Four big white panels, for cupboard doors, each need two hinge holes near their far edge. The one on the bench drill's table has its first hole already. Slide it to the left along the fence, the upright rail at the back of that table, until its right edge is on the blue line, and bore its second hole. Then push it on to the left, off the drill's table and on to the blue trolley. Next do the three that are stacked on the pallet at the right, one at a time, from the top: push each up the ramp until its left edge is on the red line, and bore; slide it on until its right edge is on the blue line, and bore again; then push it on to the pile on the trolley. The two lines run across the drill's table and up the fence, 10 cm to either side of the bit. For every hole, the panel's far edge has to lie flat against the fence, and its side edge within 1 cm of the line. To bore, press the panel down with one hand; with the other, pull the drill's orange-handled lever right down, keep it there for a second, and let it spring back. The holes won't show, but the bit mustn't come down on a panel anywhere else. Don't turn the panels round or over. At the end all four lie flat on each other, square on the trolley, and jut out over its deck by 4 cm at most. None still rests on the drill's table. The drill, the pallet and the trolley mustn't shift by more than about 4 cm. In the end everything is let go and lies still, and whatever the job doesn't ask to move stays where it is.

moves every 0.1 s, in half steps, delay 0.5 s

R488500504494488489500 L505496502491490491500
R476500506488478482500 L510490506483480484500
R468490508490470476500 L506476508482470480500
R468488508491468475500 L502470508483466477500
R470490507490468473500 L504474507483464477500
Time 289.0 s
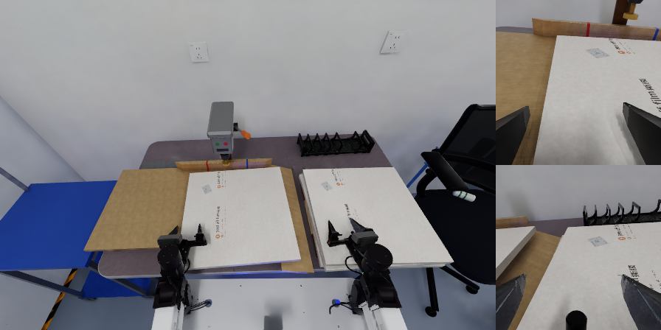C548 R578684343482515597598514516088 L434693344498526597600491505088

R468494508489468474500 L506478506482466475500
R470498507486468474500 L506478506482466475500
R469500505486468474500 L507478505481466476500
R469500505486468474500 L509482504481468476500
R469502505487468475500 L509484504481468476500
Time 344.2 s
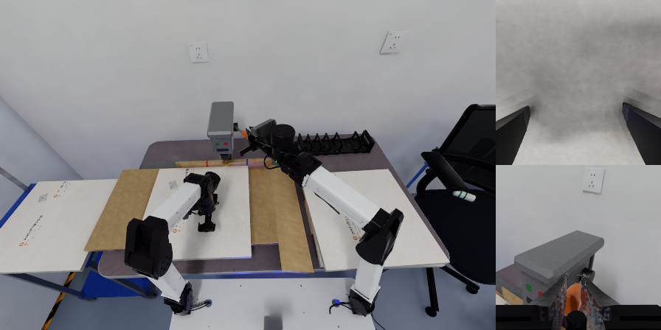C548 R492614396446508584583492555012 L454698351498600499496501600087

R505546493 L500522500
R505572493 L500522500
R505562497496504500500 L500522500
R504570500495506498500 L500522500
R504592498493506495500 L500522500
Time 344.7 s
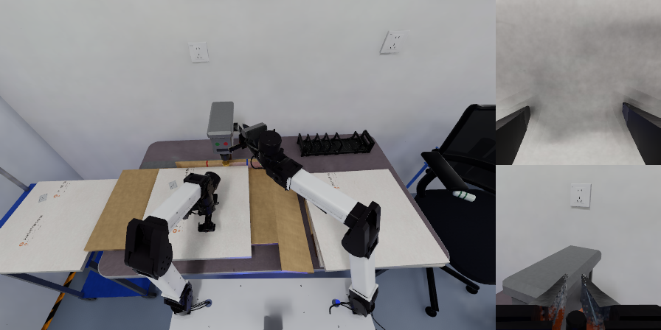C548 R487617401453495588588498547012 L454698351498600499496501600087

R504596500493506495500 L500522500
R505604504492506493500 L500522500
R503614505492506493500 L500522500
R503620505492506493500 L500522500
R499582503493502495500 L500522500
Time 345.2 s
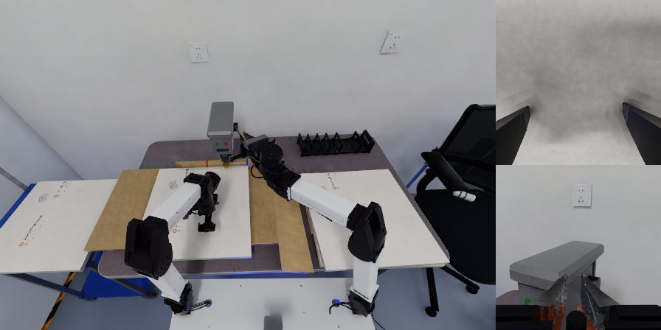C548 R487624398453490587588500548012 L454698351498600499496501600087

R500574500494502497500 L500522500
R501580497 L500522500
R499596498495500496500 L500522500
R497584499493500495500 L500522500
R498590501488502490500 L500522500
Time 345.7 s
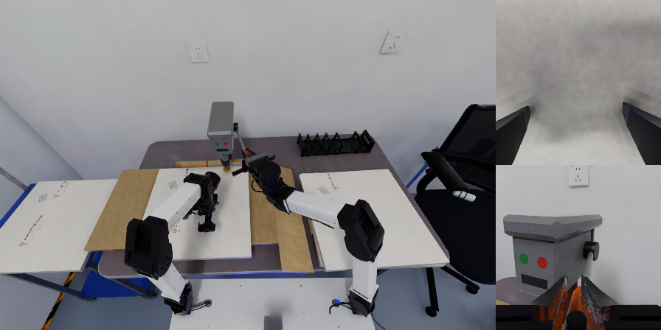C548 R489643397455492589589500545012 L454698351498600499496501600087

R499596503487502489500 L500522500
R499600503487502489500 L500522500
R499596503484502488500 L500522500
R498592501484502486500 L500522500
R498592501483502484500 L500522500
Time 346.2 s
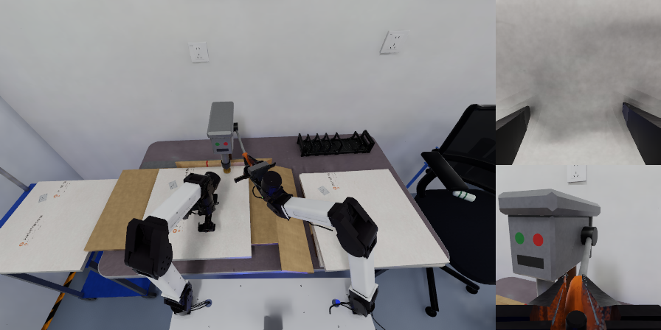C548 R490650397455487588589501546013 L454698351498600499496501600087

R498594501483502484500 L500522500
R496596502482502483500 L500522500
R496596502482502483500 L500522500
R496596502480502484500 L500522500
R497602504479502482500 L500522500
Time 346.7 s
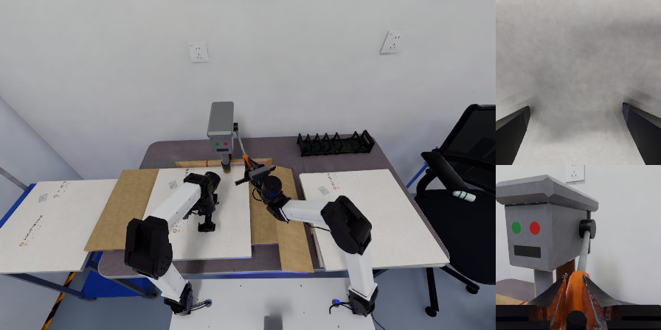C548 R490656398456483588589502545014 L454698351498600499496501600087

R497602504478502480500 L500522500
R495602503477500478500 L500522500
R494602501474500477500 L500522500
R493602499474500477500 L500522500
R493604499474500477500 L500522500
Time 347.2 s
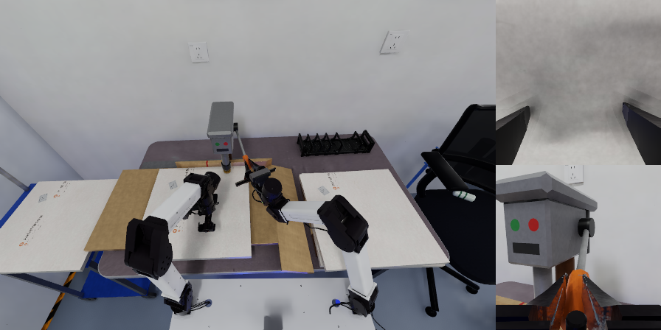C548 R491657398456480588589503545014 L454698351498600499496501600087

R494604501474500477500 L500522500
R494602501474500477500 L500522500
R494602501474500477500 L500522500
R494604501474500477500 L500522500
R494604501474500477500 L500522500
R493602499474500477500 L500522500
R493604499474500477500 L500522500
R494574501474500477500 L500522500
R494542501474500477500 L500522500
R494516501477500478500 L500522500
R496514500483500484500 L500522500
R497494490488500490513 L500522500
R503474480492500493513 L500522500
R510460476492500493508 L500522500
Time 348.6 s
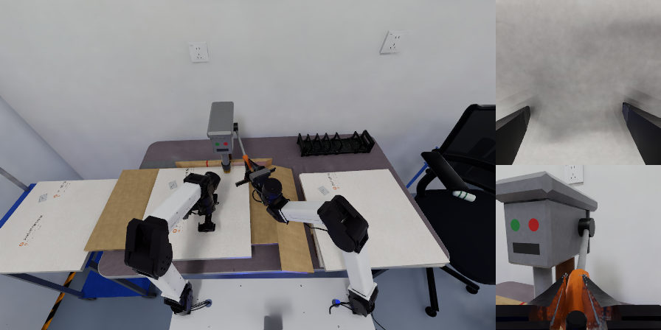C548 R491657398456483588589503545014 L454698351498600499496501600087

R523482463488498486520 L500522500
R530500446487494480519 L500522500
R550506453489492479521 L509500504496500497500
R564510468489490479512 L519476506
R574516481489492479506 L526458506
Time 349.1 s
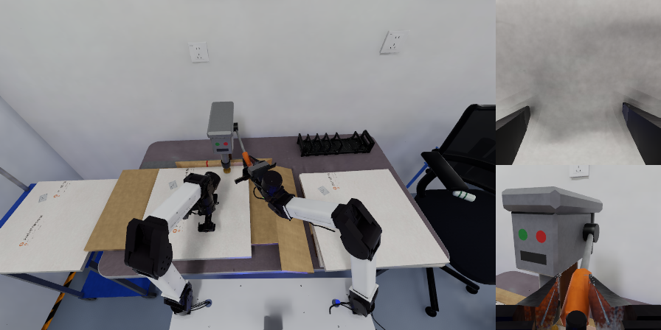C548 R490650395454491588589500546026 L454698351498600499496501600087

R573518484490490481510 L541468510
R572516486491490482510 L556492516495498496500
R573518488491490482505 L564504518495498496500
R550510492493494488500 L546504514
R550510492494492485509 L546502514498498496500
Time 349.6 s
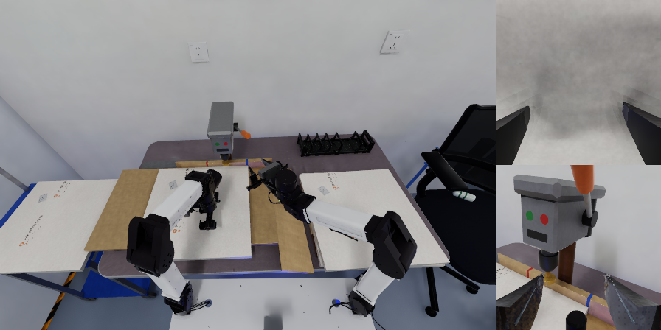C548 R501650386448509585584491553056 L456695353499600499497501600087

R562514489493490483509 L553502519497498495500
R576514489492490481505 L566502522497498495500
R549510490495494487500 L545504512
R548512488494492485510 L545504512498498496500
R561514488493492483510 L552504517
